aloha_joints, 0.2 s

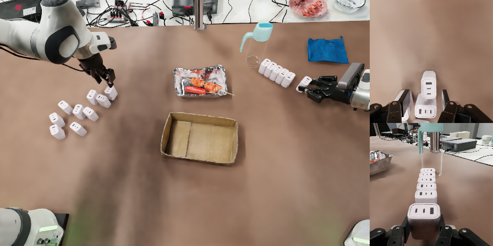R joints 48 45 -51 -138 131 98 -150, 567 -425 47, 59 68 -44, 76 -66 0, 44. L joints -4 20 -11 -124 7 143 1, 549 383 91, 0 -1 -100, -35 -93 1, 54. Camera 7 0 782, 46 7 -89, 4 -100 -5
[-0.074, 0.354, -0.192, -2.156, 0.118, 2.501, 0.022, 0.61, 0.836, 0.794, -0.890, -2.403, 2.293, 1.714, -2.617, 0.50]

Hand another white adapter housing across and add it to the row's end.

[-0.074, 0.347, -0.192, -2.166, 0.117, 2.501, 0.020, 0.61, 0.839, 0.788, -0.893, -2.407, 2.291, 1.714, -2.616, 0.05]
